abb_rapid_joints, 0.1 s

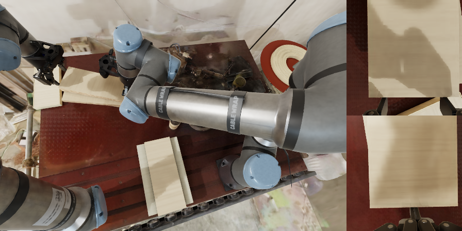R joints -36 -106 -106 -51 91 -12, 443 30 109, 5 11 -99, 91 -41 0, 0. L joints -79 -107 -103 -64 84 124, 564 306 100, -5 -11 -99, -91 41 0, 72. Camera 83 -1 748, 30 -19 -93, -24 -96 12
T_ROB_R: MoveAbsJ [-35.7,-106.3,-106.0,-51.3,91.3,-11.6], vmax, fine, tool0;
T_ROB_R: g_MoveTo 0.4;
T_ROB_L: MoveAbsJ [-79.5,-107.1,-103.4,-63.5,84.4,124.2], vmax, fine, tool0;
T_ROB_L: g_MoveTo 71.9;

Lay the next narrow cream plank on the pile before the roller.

T_ROB_R: MoveAbsJ [-35.6,-105.2,-104.8,-52.9,91.5,-11.6], vmax, fine, tool0;
T_ROB_L: MoveAbsJ [-79.7,-106.1,-102.4,-65.9,84.0,124.3], vmax, fine, tool0;
T_ROB_L: g_MoveTo 71.4;
